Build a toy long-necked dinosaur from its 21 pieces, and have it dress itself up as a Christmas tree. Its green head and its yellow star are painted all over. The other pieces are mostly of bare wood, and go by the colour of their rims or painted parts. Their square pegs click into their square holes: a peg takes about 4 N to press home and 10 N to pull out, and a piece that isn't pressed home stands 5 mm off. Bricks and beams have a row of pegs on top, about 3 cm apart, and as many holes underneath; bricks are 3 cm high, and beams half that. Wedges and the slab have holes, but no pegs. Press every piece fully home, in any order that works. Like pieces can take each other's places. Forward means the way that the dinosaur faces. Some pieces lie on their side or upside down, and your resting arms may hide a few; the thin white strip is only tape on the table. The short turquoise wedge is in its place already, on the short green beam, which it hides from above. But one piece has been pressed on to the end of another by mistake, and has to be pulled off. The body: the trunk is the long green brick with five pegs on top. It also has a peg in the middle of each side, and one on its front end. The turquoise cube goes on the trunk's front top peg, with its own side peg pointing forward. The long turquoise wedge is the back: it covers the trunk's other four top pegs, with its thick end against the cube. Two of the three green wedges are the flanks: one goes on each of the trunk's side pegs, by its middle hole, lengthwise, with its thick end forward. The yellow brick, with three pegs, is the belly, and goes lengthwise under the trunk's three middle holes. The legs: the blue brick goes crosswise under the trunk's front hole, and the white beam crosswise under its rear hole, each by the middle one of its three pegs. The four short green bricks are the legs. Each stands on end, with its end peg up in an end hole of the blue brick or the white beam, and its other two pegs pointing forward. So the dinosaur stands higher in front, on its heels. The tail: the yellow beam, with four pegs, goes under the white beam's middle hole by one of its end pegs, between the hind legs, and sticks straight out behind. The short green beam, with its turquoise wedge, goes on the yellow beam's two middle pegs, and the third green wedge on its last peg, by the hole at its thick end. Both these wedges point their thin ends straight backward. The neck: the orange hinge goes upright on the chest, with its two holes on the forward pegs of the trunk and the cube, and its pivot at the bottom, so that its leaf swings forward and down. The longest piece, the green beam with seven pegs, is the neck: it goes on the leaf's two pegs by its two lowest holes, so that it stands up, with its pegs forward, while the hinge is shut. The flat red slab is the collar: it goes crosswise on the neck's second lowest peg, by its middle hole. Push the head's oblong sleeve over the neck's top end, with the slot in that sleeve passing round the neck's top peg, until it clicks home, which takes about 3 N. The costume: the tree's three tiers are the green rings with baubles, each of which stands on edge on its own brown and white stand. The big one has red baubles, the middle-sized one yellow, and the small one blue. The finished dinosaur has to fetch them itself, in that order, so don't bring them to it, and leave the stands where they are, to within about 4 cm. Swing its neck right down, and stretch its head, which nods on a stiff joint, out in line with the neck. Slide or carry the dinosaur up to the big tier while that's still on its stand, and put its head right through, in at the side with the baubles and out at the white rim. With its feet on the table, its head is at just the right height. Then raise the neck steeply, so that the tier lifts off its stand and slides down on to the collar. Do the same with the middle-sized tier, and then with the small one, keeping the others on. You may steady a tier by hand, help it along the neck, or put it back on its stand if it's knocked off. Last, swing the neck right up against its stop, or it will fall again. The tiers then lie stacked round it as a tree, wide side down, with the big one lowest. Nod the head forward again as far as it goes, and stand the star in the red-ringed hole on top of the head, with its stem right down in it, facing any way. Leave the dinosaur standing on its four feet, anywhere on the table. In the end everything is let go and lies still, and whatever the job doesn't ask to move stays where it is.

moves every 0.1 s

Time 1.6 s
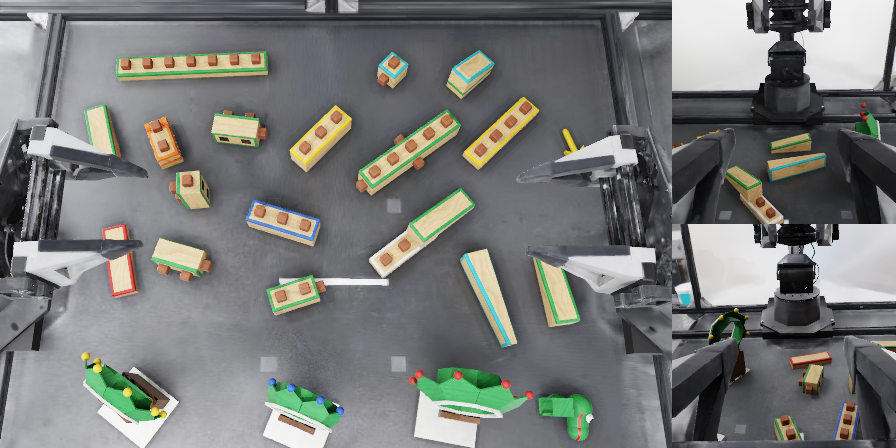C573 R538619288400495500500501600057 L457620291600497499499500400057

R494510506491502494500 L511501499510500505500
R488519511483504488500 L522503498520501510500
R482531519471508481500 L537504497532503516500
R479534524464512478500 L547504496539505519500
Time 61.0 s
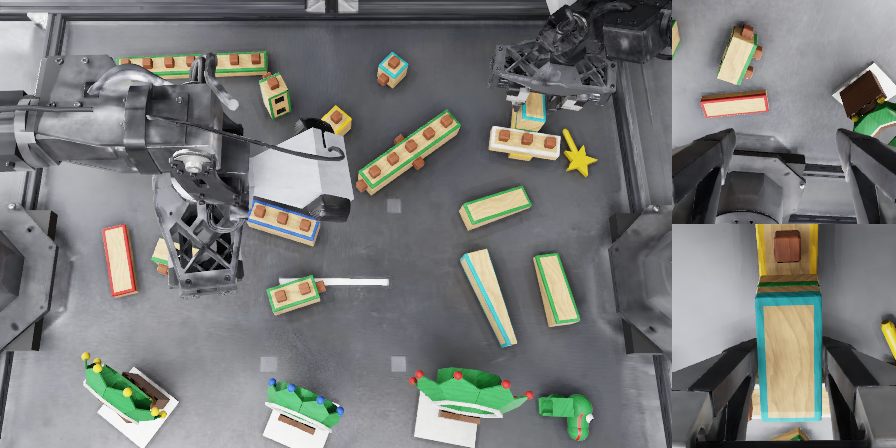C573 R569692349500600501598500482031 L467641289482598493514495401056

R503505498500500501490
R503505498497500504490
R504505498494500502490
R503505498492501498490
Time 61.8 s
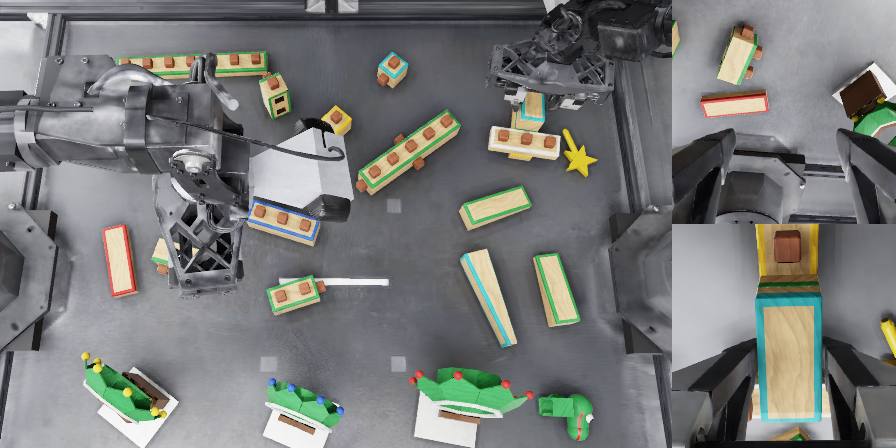C573 R568692349502600499598498482031 L467641289482598493514495401056

R503505498
R503505498498500501490
R503505498
R503505498
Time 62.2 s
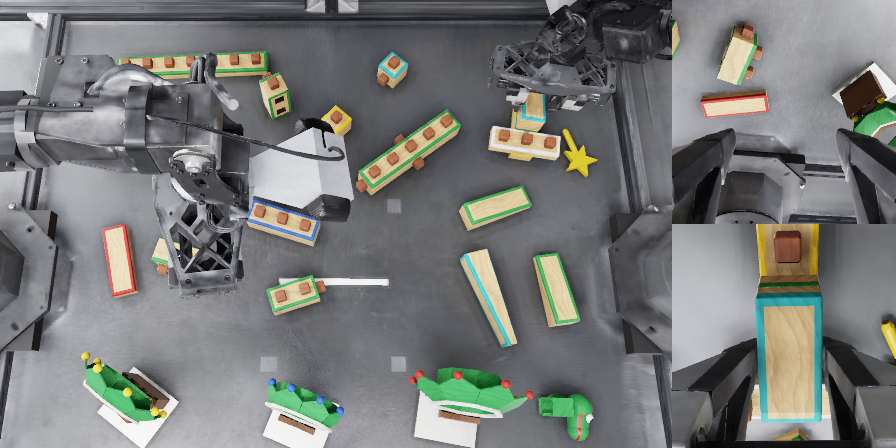C573 R569692349500600500598500482031 L467641289482598493514495401056

R503504498
R503504498
R502504498
R503504498
R503505498
R503505498
R501502499499500500490
R499500500500500500490
R500500500500500500514
R500501499500500500512
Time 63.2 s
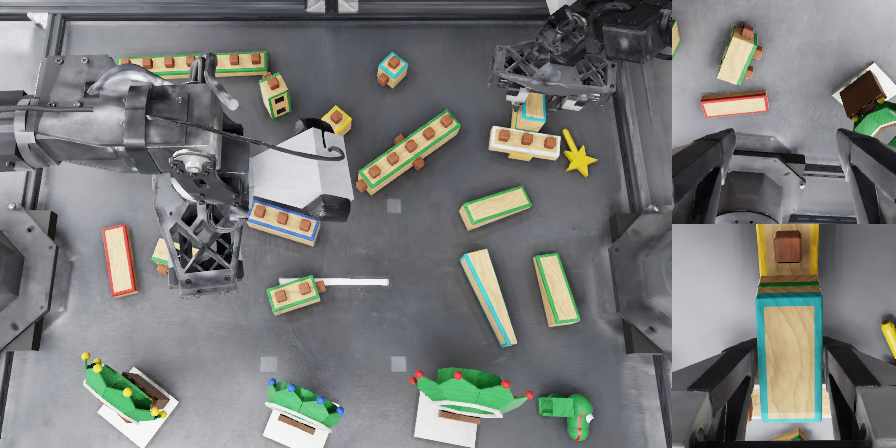C573 R569692349500600500598500482036 L467641289482598493514495401056

R500501499500500500510
R500500500
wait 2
R500487500
R500473500
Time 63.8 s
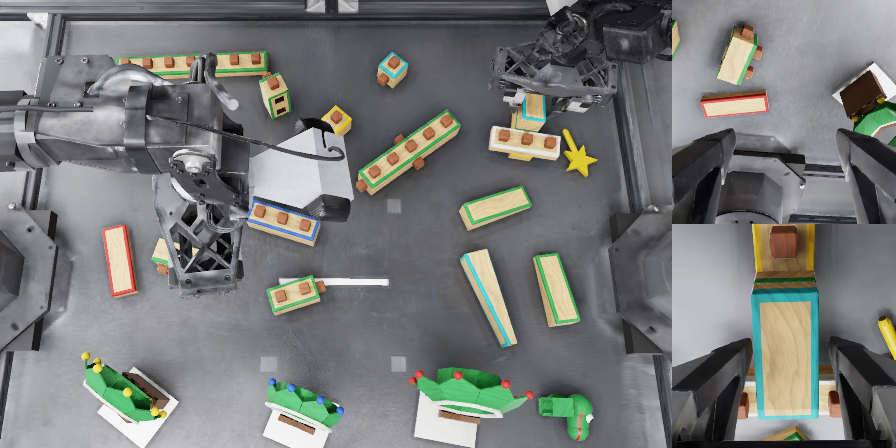C573 R569691348501600498598499482041 L467641289482598493514495401056

R494465498501492501516
R488464496502483502516
R481471487501470502509
R476476481501460502500
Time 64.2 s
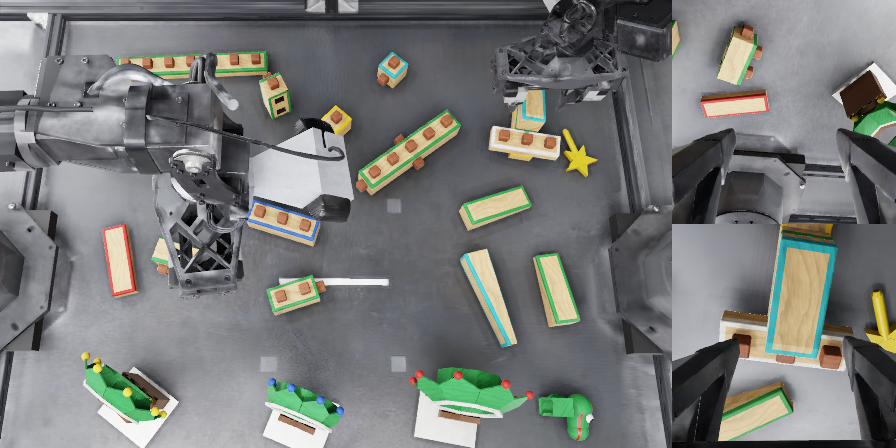C573 R566682344502600498600499507056 L467641289482598493514495401056

R473481476501453502500
R472483474502450502500
R473486472501450502500
R475490470501449502500
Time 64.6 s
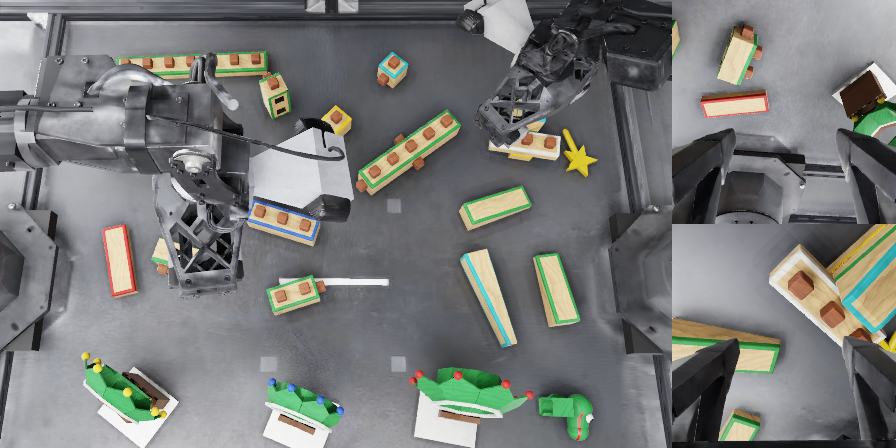C573 R558679334502600498576500565056 L467641289482598493514495401056

R477495470501449502500
R479499468501449501500
R483506465500449501500
R485509464500449501500
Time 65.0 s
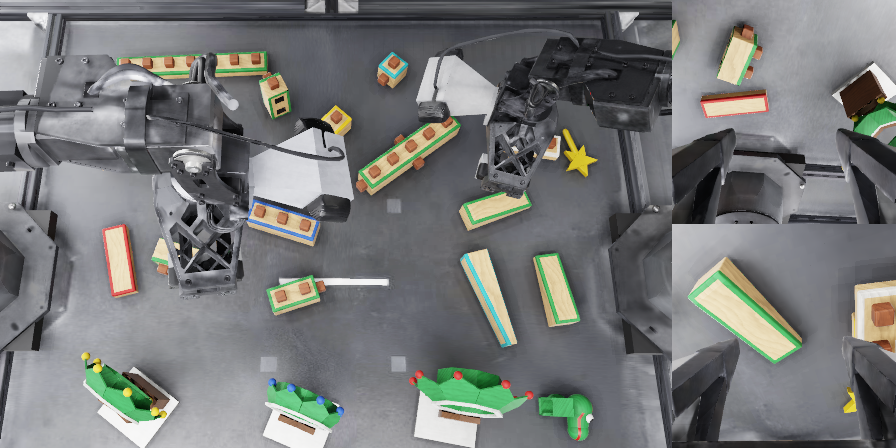C573 R551680323502600499521501598056 L467641289482598493514495401056

R488510467500454501500
R490510470500459501500
R494508478500469500500
R496507484500477500500
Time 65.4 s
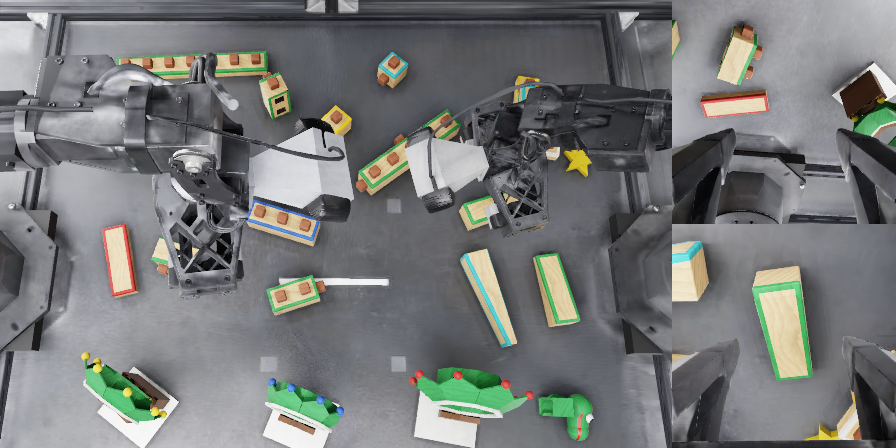C573 R547683313501600500474501596056 L467641289482598493514495401056

R498504491500488500500
R499502496499495500500
R500502499
hold
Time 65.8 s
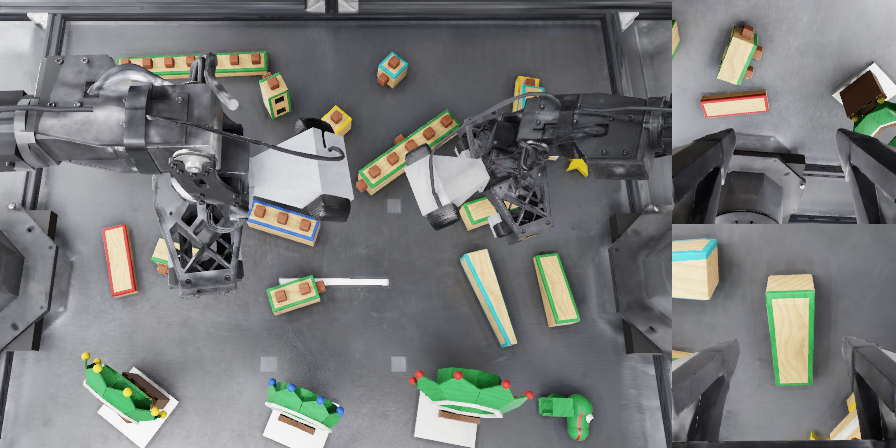C573 R547684312501600500467501594056 L467641289482598493514495401056

hold
hold
hold
hold
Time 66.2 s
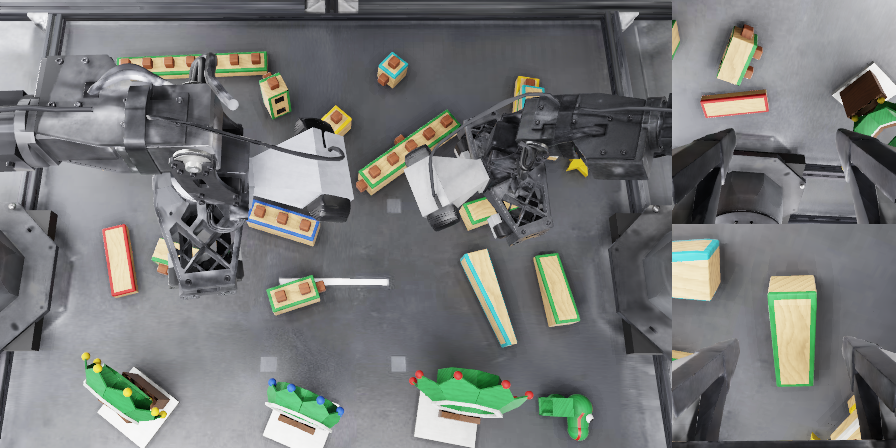C573 R547684312502600499466501594056 L467641289482598493514495401056

hold
hold
R503511502501500500500
R506523503502499501500
R506530503
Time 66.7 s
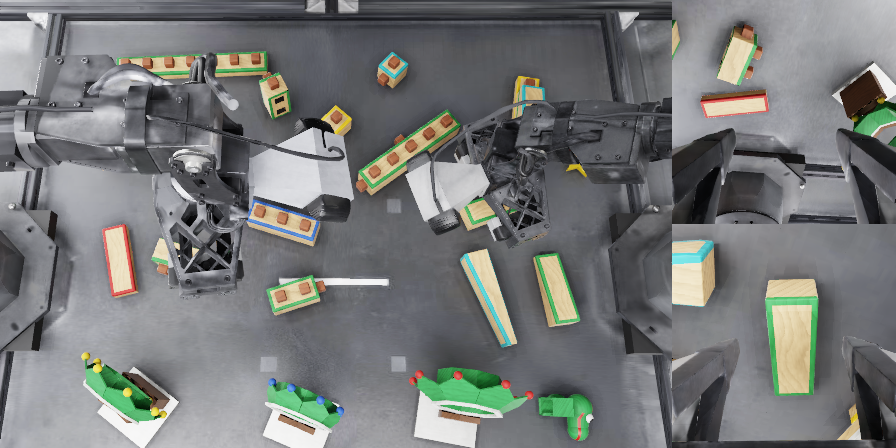C573 R548689312501600500466500594056 L467641289482598493514495401056

R504531503
R503528502
R503525501
R502515500500499499491
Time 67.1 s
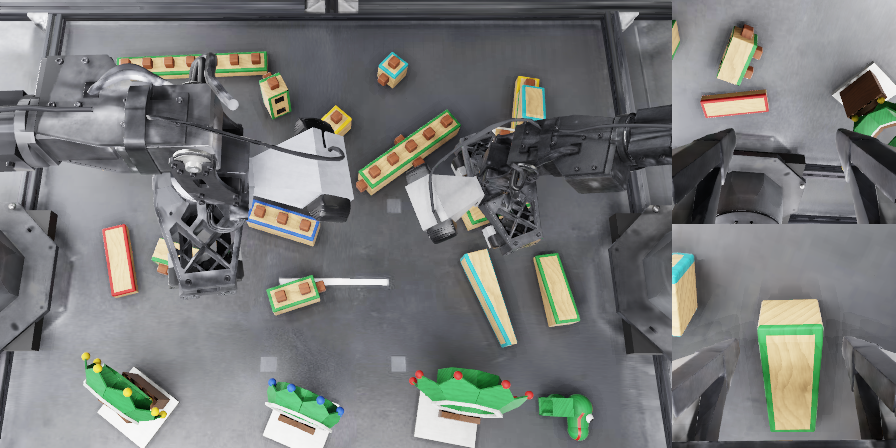C573 R549698312501600501465500594055 L467641289482598493514495401056

R502507500500500499491
R502502500500500500494
hold
hold
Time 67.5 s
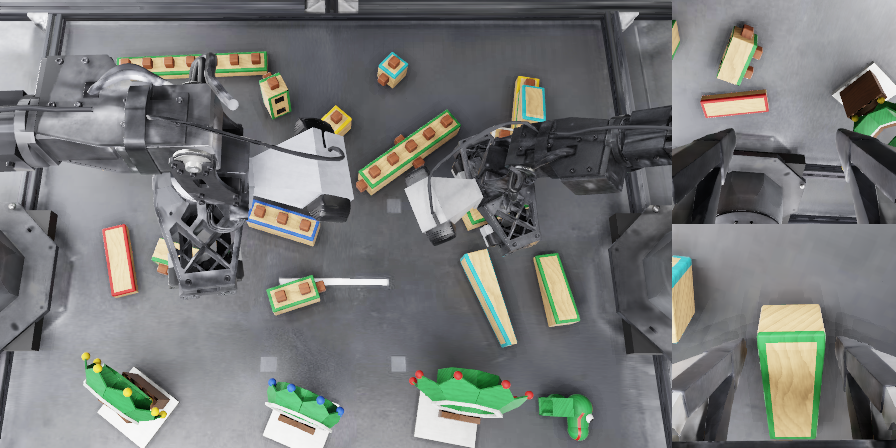C573 R549699312501600500465500594048 L467641289482598493514495401056

hold
R501500500500500500492
R501500500500500500492
R500500501500500500495
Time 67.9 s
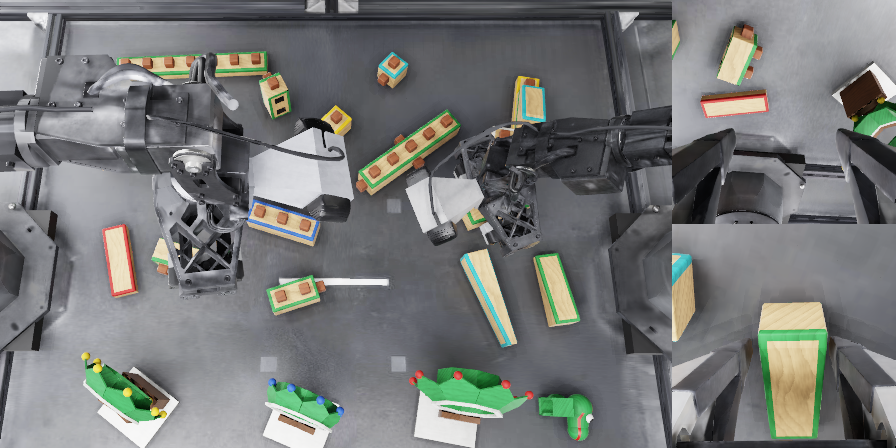C573 R549699312501600500465500594041 L467641289482598493514495401056

hold
hold
hold
R500500500500500500460
R500500500500500500460
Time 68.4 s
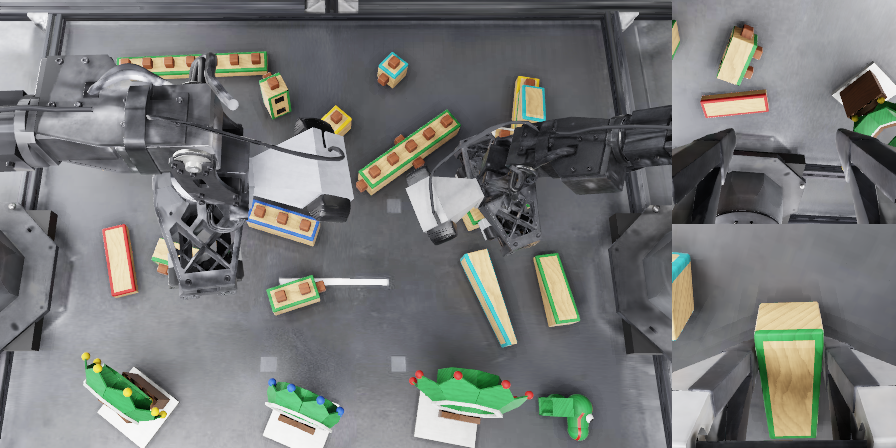C573 R549699312501600500465500594031 L467641289482598493514495401056

R499499500500500500471
R500500500500500500470
R500500500500500500470
R499486500
R498471500
R496455502
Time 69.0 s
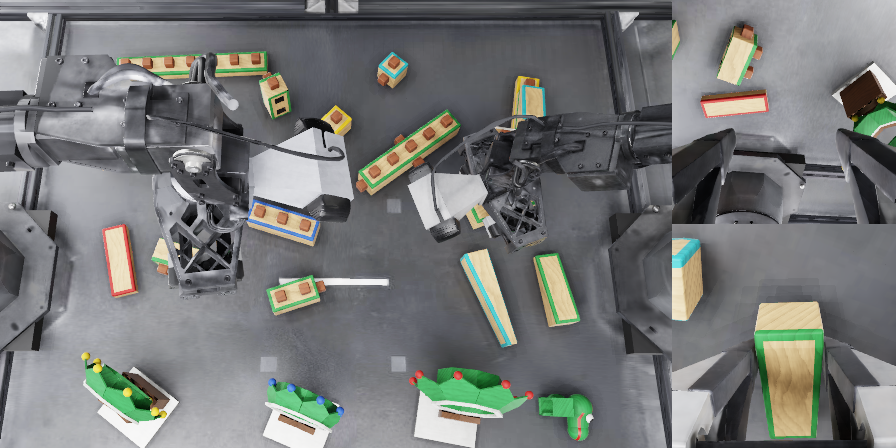C573 R550694312503600500465501594031 L467641289482598493514495401056

R494447502
R494452508501495502490
R493460515501491502490
R492471531500483502490
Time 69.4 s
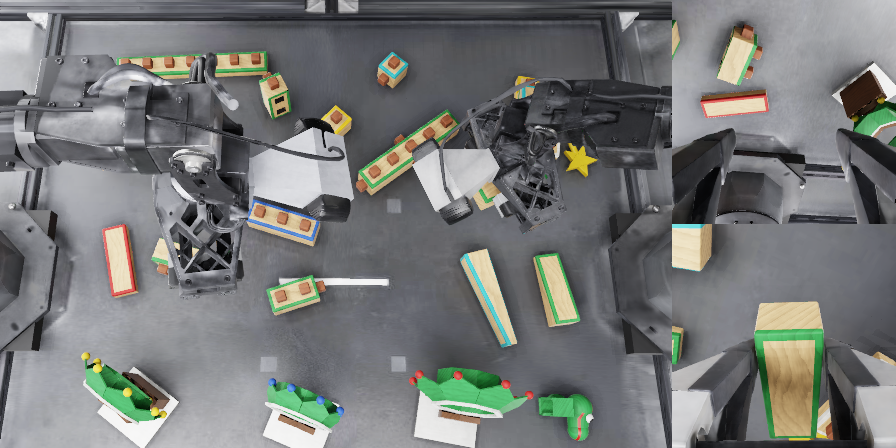C573 R549680316502600500456501590031 L467641289482598493514495401056

R491477544500477501490
R494486559500471501490
R497493567500467501490
R504497571500466501490
